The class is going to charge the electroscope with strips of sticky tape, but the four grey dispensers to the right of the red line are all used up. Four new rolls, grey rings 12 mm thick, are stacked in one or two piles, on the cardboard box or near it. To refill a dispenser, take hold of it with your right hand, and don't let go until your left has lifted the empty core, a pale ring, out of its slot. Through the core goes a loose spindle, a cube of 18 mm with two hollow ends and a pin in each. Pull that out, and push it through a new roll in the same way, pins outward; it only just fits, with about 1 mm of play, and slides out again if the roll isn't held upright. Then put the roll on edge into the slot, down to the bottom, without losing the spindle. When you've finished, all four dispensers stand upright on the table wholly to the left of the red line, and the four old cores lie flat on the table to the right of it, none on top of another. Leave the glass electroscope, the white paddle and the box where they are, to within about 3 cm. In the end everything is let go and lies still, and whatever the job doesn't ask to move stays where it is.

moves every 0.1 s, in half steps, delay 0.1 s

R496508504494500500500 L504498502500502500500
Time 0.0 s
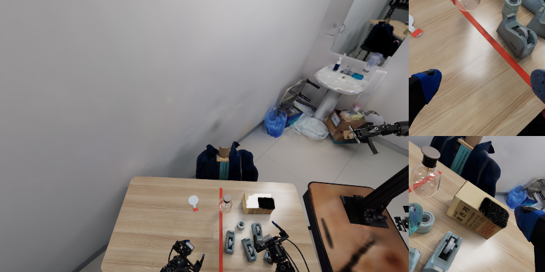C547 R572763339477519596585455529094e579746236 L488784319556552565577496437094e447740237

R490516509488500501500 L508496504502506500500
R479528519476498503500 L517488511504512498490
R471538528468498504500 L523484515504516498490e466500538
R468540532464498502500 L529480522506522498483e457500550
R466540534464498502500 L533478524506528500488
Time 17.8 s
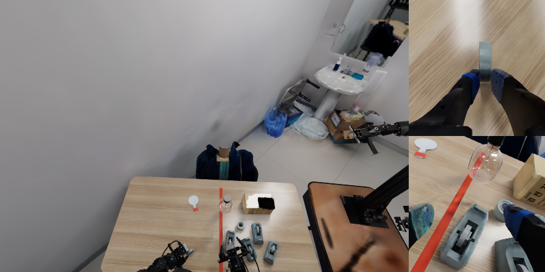C547 R531789330486532594594474523071e560753236 L475812318556571543559501419011e428732269

R498490502
R498492502
hold
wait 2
R506510500496504504500 L500504500
R512522497492508506500 L500506500
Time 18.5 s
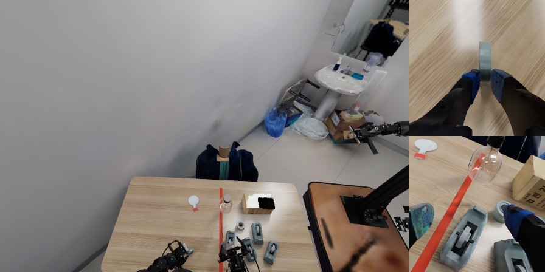C547 R531788331486532594594475523071e560753236 L474812318556571543559501420011e428732269

R520540495485514511514 L500512500
R526552493479518515514e502504508 L502514502
R522556491475520517512e503506512 L502514502
R514556491475518517505 L504508504
R510556491477518517506 L502504504
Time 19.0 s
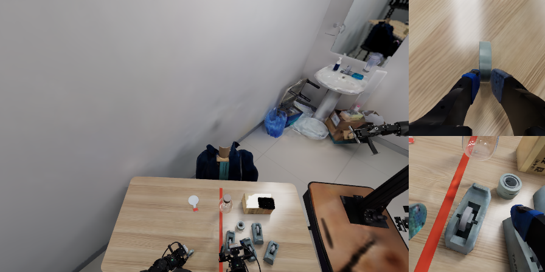C547 R535798329493546589599490513087e559754237 L475815318556571543560501420011e429734269

R512556491477518515500
R510554495485512511500e503510520 L498504500
R506546498494506504500e511512523 L498504498
R502528500 L498504498
R504524500 L498504498
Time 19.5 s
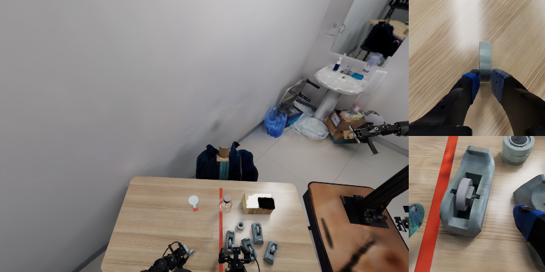C547 R536811326497557582600502503091e558756241 L475815318557570543560501420011e430735269

R504524502 L498502498
R504524500 L498502498
R502520500e513506515 L498502498
R502514502e517506515 L498502498
R500512502 L498502498
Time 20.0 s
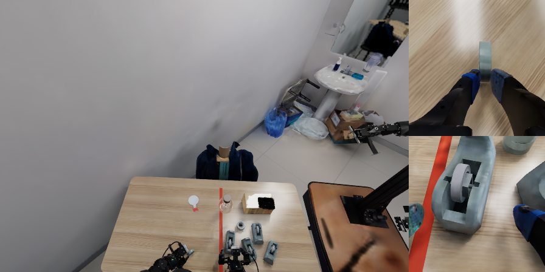C547 R535816326497557582600502503091e558757243 L475815319557570543559501420011e430735269

R506514502
R504516500
R504512502
R502504502500500500460 L498502500500500500518
R502500504500500500460 L498502498500500500518
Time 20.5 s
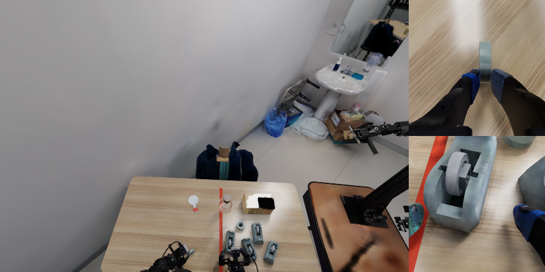C547 R536819326497557582600500504085e559758245 L475815318557570543559501420013e430735269

R502500502500500500460 L500500500500500500514
R510500503500504498460 L506490508
R512500503500504498460 L504492508
R510500503500502498460 L502494504
R510500503500502498460 L502496502
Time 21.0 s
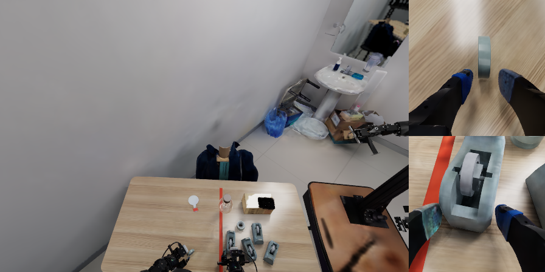C547 R534819326495557582600502505054e559758245 L474816318556572542559501419028e430735269

R510500503 L502496502
R510500503
R508500502
hold
hold
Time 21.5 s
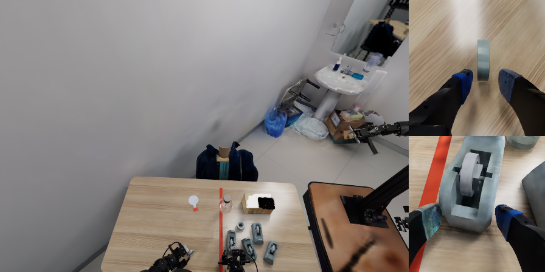C547 R535819326496557582600502504054e559758245 L475816318556571542559501419028e430735269

hold
R500494500
R500488502
R498474502
R490460503
R482458505506496506490
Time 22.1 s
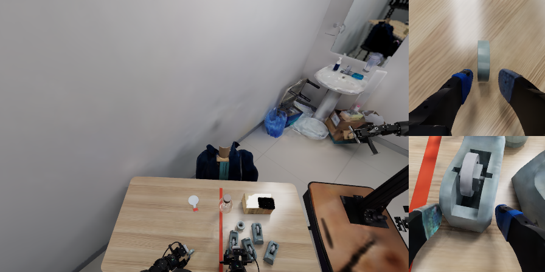C547 R538817326500560580600499501054e560757244 L475815318556571542559501419028e430735269

R478464507506494506490
R478480503504494504490
R478486503504494504490
R476488503504494504490
R476488503504494506490
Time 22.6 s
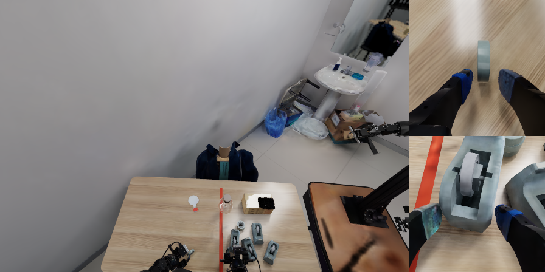C547 R539814326500559580600499500054e561757243 L475815318556571542559501419028e430735269

R476488503506494506490
R476488503506494506490
R482490503504496504490
R490494503
R494496502
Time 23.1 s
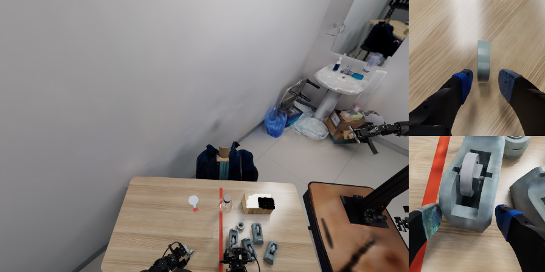C547 R537813326498558581600500502054e561756242 L475816318556571542559501419028e430735269

R496498500
hold
hold
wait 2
R494500508500496500490 L496492498
R489500517500492500490 L494484496
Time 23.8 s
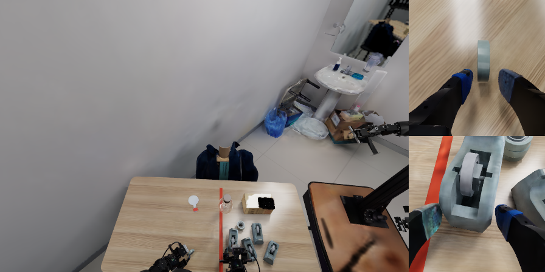C547 R537812327497557582600501503054e561757243 L475815318557571542559501419028e429734269

R478500535500482498490 L484466493500498502500
R471500552500476498490 L475452491498496502500
R457498560500476498490 L472450498492492504500
R451498561502478498490 L470454508488486509500
R460500544502484500490 L478464509490488509500
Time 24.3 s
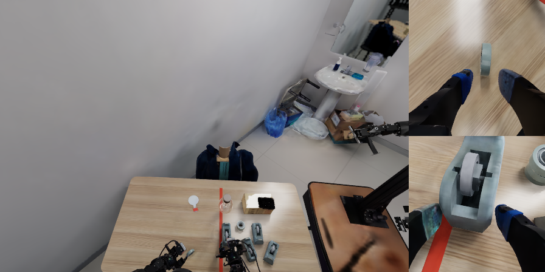C547 R529813336484558580598501519054e561760251 L471806318554572544564498424028e426725270

R450498533500490500490 L481468513490486507500
R441502525500496498490e478508545 L479470519486482509500
R435502522500496500490e476506545 L481470523488484509500
R433500520 L490476535490484507500
R433500518500502500490 L495482546488480509500
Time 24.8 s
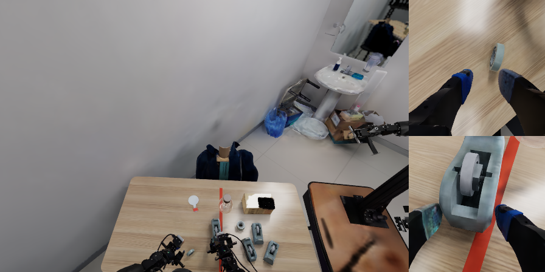C547 R515813342477558578596501527054e556762261 L467799321543580541575494435028e424718272

R435500514 L499484552492480506500
R441504511 L512488565492478504500
R453508513502504500490 L514498575488474507500
R470510508e484496533 L518494567496480500500
R482510507 L522494571496480500500
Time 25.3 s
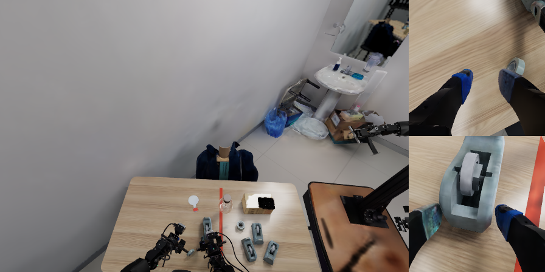C547 R501815344479558579597501525054e547761268 L467798332528589537587493451028e426727274

R494512508 L514502573486474507500
R500510506 L520496565494482502500
R500508504 L524494569494482500500
R500508504 L514502569486476507500
R502508504 L517498561492482502500
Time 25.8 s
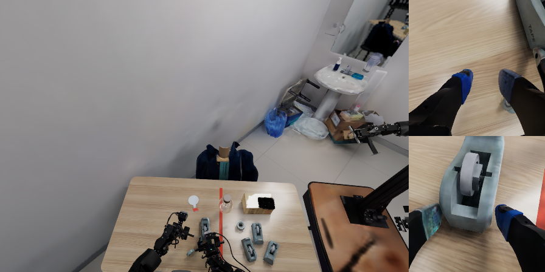C547 R499818344479557579597501525054e546761273 L468800346516594531595493470028e435739283

R502508504 L535498556494482502500e553530553
R502508502 L541506548486476507500
R502508502 L572508530486478503500
R502506502 L583506513490482505500
R504506502 L578510498490488503500
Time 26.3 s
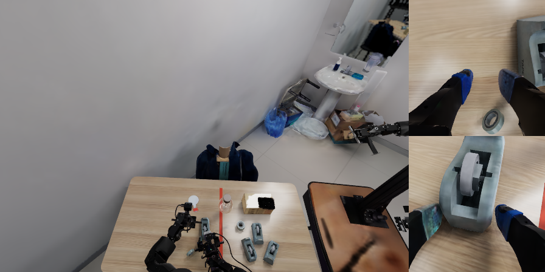C547 R499819345479557580597501525054e546761275 L477802355506597523599497491028e447746296

R506506500 L568510494492490502500
R506506500 L556508495494490504500
R506506500 L550506493494492502500
R504506500 L540504496496496502500
R504504500 L530504498496496502500
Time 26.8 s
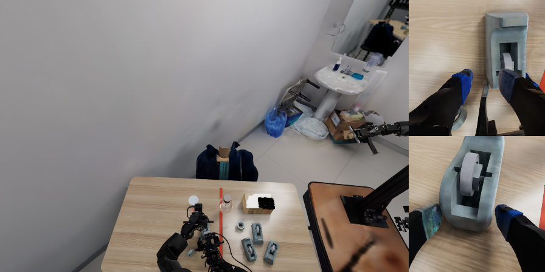C547 R499819345479557580597501525054e546760275 L491804353501599516600498501028e457749301

R504504498 L524502499
R504504498 L520500499498498502500
R502504498 L516500499e524510499
L516502499498498502500e526510499
L522504497
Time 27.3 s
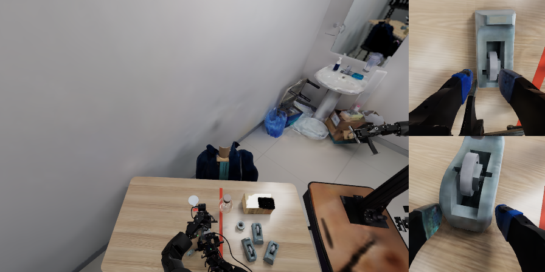C547 R499819345479557580597501526054e546760275 L495804353499599515600501504028e462750302

L520508493496496500500
L512504497
L506500500
hold
hold
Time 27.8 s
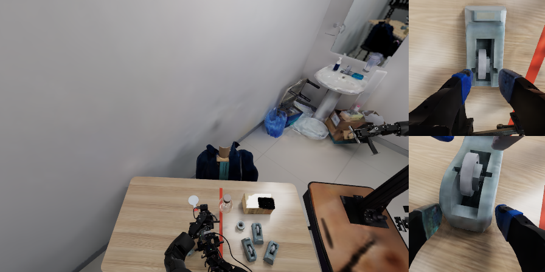C547 R499819345479556580597500526054e546760275 L498805352499599513600500506028e465751302

hold
L500506500
L500512498
L500510498
L500512496
L500516496
L500516496
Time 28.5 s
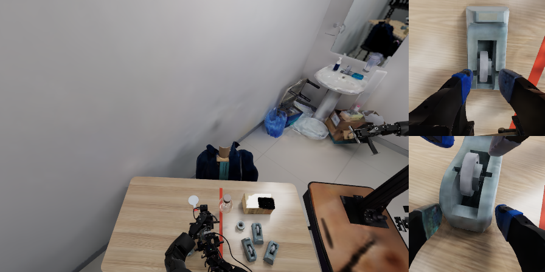C547 R499819345479556580597500526054e546760275 L498807352498599513600501506028e466751302

L502514496e518510491
L502512498e520512491
L506508496498500498479
L504506496496500500479
L502502500498500500489
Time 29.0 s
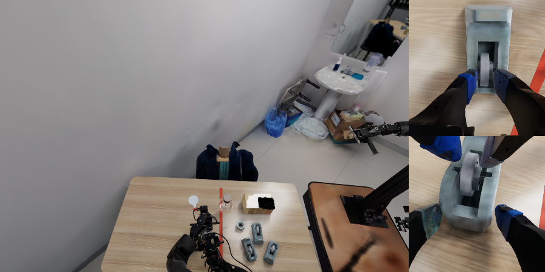C547 R499819345479556580597500526054e546760275 L498809352498599513600501506014e468753300

hold
hold
hold
hold
hold
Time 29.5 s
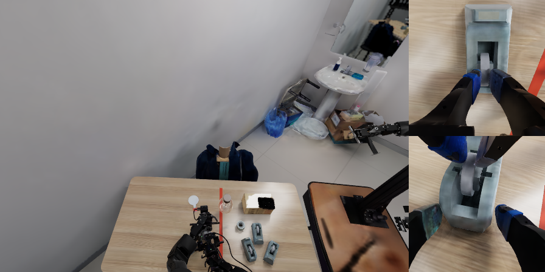C547 R499819345479556580597500526054e546760275 L498810352498599513600501506009e468753301

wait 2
L498498498
L498496498
L496494500500500500491
L498494500500500500491
L498494502502500502492
L498496502
L496496502
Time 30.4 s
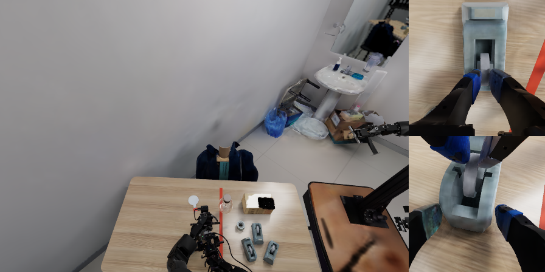C547 R499819345479556580597500526054e546760275 L498809351499599512600501505009e468753301

L496498500
L496498500
L496498500
hold
hold
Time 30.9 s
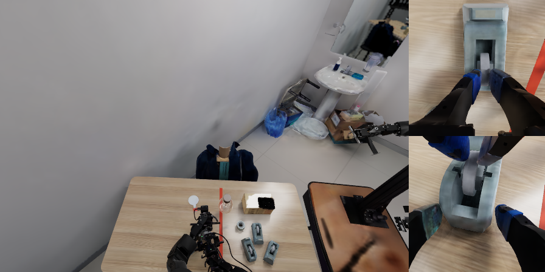C547 R499819345479556580597500526054e546760275 L498809351498599513600501505009e468753301

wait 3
L498500500
L496500500
L496500500
L496500500
hold
hold
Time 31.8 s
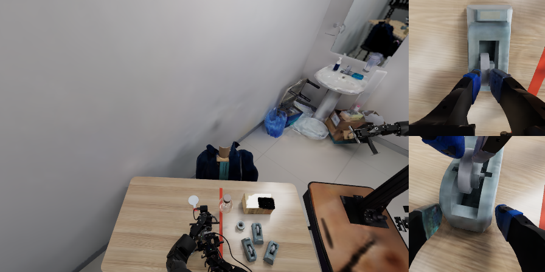C547 R499819345479556580597500526054e546760275 L497808352498599513600502506009e467752301

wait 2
L502498498
L502496500
L504492500
L506488502502500500492
L506484504
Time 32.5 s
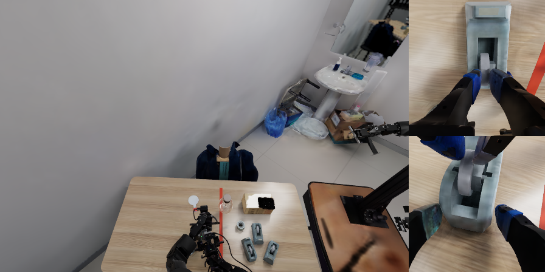C547 R499819345479556580597500526054e546760275 L498808351498599512600501505009e467753300

L504484502504500500492
L502480502508500500492e503508488
L500478502510500501492e503510484
L506476496512500497492
L508474494518502499492
